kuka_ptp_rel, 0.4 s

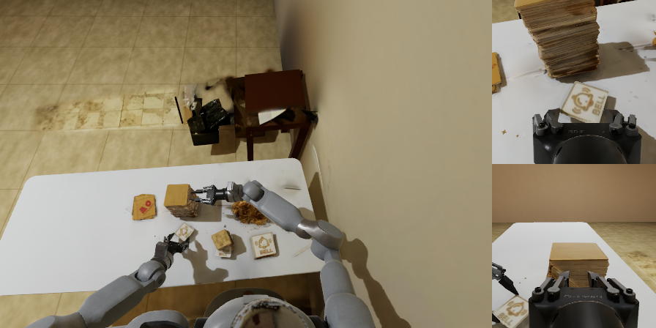R joints -16 83 -44 57 39 -2 -37, 525 266 149, 9 95 -31, 100 -9 0, 30. L joints 103 -12 -12 -116 -69 4 -22, 374 325 29, 66 -16 -73, -23 -97 0, 74. Camera 75 38 1274, 48 -2 -88, -2 -100 1

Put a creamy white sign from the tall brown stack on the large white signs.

R: GRIP(29.8)
L: PTP_REL {A1 0.68, A2 0.39, A3 -0.54, A4 -0.26, A5 -0.16, A6 -0.16, A7 -0.02}
L: GRIP(32.6)
